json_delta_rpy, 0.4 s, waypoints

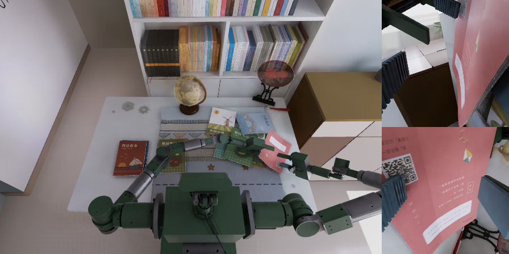R 350 -469 54, 57 62 -54, 36 40 84, 71. L 396 -393 85, -6 -93 -37, 21 35 -91, 70. Camera -191 36 1191, 56 1 -83, 0 -100 -1

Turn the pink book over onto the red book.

{"right": {"position": {"x": -6.5, "y": -7.2, "z": 17.1}, "rotation": {"roll": 0.1, "pitch": -0.1, "yaw": 0.0}, "grip": 0.63}, "left": {"position": {"x": 1.2, "y": 0.9, "z": 0.8}, "rotation": {"roll": 0.1, "pitch": 0.1, "yaw": 0.1}, "grip": 0.00}}
